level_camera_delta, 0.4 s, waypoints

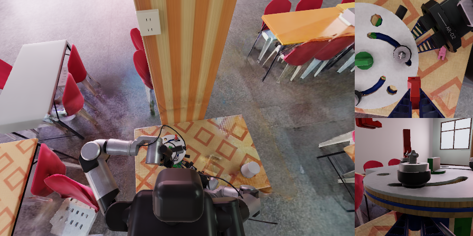R -28 1111 272, -79 -17 59, 60 -1 80, 16. L -58 975 242, 26 96 9, 33 0 -94, 10. Camera 1314, -2 88 48, 100 2 0

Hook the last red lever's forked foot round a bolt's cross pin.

R500500500500500500484 L520513493500514500490
